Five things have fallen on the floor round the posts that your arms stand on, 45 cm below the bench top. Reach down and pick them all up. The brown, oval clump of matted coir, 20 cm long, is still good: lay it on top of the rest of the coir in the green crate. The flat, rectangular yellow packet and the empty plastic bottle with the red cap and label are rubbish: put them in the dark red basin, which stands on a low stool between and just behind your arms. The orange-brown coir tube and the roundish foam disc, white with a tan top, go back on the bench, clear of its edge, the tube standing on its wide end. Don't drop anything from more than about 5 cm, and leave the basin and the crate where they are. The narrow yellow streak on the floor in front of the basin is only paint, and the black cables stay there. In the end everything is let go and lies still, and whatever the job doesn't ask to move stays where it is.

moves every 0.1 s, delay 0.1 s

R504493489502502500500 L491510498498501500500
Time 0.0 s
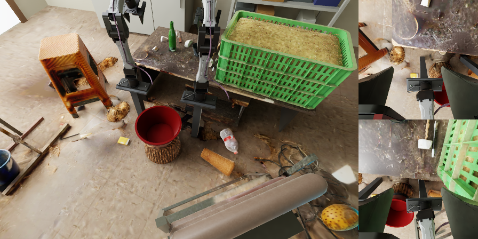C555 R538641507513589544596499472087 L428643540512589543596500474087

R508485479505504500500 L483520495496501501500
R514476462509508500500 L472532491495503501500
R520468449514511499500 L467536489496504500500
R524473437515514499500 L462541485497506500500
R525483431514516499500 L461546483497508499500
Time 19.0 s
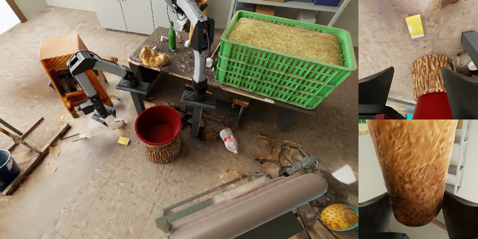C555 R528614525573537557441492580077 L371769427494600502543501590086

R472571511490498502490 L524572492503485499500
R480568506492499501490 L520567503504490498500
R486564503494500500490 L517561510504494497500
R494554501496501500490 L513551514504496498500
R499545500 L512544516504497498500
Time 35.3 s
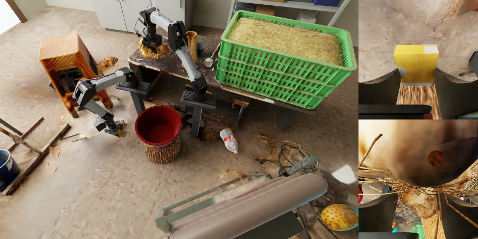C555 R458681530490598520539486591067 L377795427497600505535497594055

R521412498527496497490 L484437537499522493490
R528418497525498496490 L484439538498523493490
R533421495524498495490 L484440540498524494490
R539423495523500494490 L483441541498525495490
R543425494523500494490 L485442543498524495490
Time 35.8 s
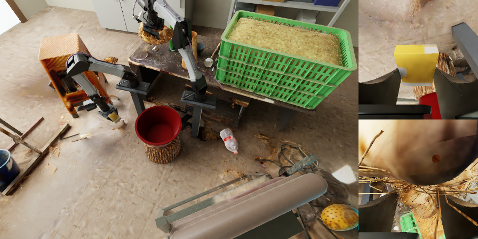C555 R467654530493590544535461585067 L372768445510599506565489575055

R549430493521502494490 L488443545497524496490
R556434491519503494490 L490444546497524496490
R562443490516505493490 L493444547497525497490
R568450491513507492490 L495445547498525498490
R572458490510508491490 L495444548498525500490
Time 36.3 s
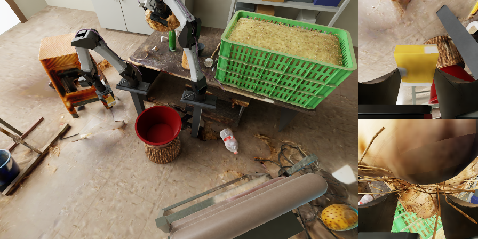C555 R485632527499579561534443575067 L371743466521598499588482544055

R570463489509508491490 L495444548499525501490
R570466487509508491490 L496444549499526503490
R571468484508508490490 L500444550500527503490
R571470482507508490490 L509444550500528502490
R570472481506509491490 L515445550501528502490
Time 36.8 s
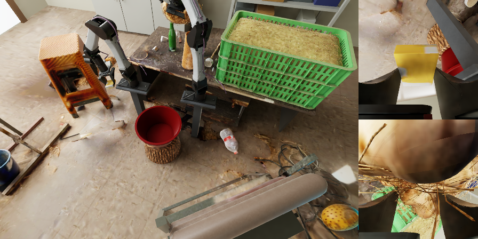C555 R509621525511574567537435566067 L375722483522597490597479509055

R569475480505509490490 L527449547502528502490
R568477478504509490490 L536453544503528502490
R567478475502509490490 L548460538503528501490
R565479474502509490490 L556465534504528499490
R562480472501509491490 L565472525504527498490
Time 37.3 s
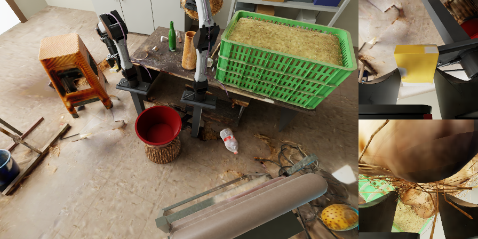C555 R537612519528569567540428557067 L391702499515597480591479464055

R560479470501508492490 L570477519504526497490
R558479468501508492490 L573483510503524496490
R556479467501507492490 L574487502502522495490
R554480465500507492490 L573490491502521495490
R553480465500507493490 L572492482501520494490
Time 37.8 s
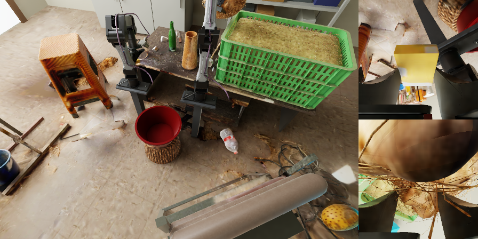C555 R567607508548566558544425550066 L422694504508598480560480423055

R551484464499507493490 L567495471500519494490
R550489466497506494490 L563498464498519495490
R549498468494506496490 L558501455498519496490
R549501470493505498490 L554504452498519496490
R547515474491504502490 L547506444498518496490
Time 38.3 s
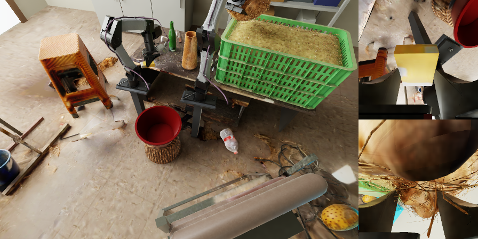C555 R592603491561565544548425545066 L448693491507598481523480405055

R544527476489503506490 L542509441498518497490
R532540483487501510490 L535514435498519497490
R523550490487499513490 L530518432499520497490
R512551497489497514490 L520527430499521499490
R505547500492497513490 L513533431500521500490
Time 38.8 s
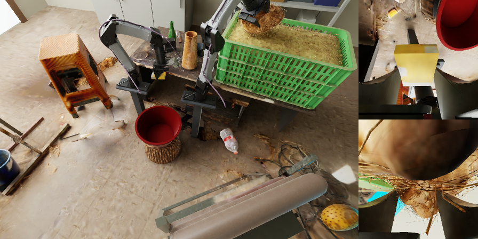C555 R606619482554580528561441553066 L466699465511597480482483403056

R499536501495498510490 L502541434502520501490
R497528501496498508490 L496546438504521501490
R496515499499499504490 L489550444505520500490
R497507499 L485554448506520499490
R497502498 L480557454507520498490
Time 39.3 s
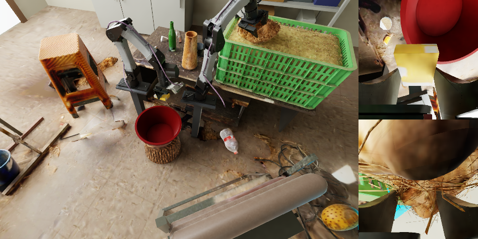C555 R607630483545586523566451557066 L468718436511596476446485417056

R496500497 L478559458508520497490
R496499497 L475563465509519496490
R496500497 L475566469509518495490
R496498498 L476570479509515496490
R496497498 L478573487508513496490
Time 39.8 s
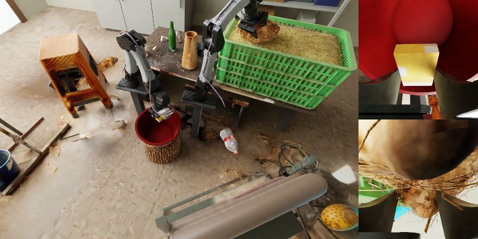C555 R607630483544587524566451557066 L461740417513596474423493437056

R497497498 L484570499508507498490
L488567507508503500490
L495557509506500500490
L500549503504500499490
L502537500503500499490
